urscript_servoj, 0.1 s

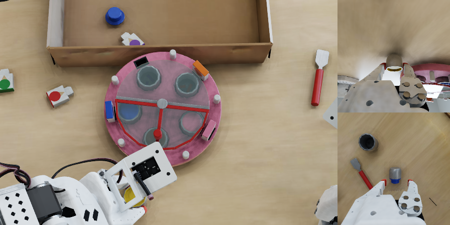R joints 18 -4 1 84 -110, 190 -279 68, 12 -14 -98, -70 -71 1, 37. L joints 64 -46 65 35 93, 80 26 21, 23 -53 -82, 92 39 0, 28. Camera -120 -2 700, 42 -3 -91, -4 -100 1
servoj([0.3129, -0.0675, 0.0226, 1.4613, -1.9205]) # right
rq_move(172) # right
servoj([1.1139, -0.8078, 1.1351, 0.6039, 1.6168]) # left
rq_move(193) # left

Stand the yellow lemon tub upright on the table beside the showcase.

servoj([0.3130, -0.0669, 0.0441, 1.4531, -1.9206]) # right
servoj([1.1150, -0.8071, 1.1347, 0.6039, 1.6152]) # left
rq_move(212) # left
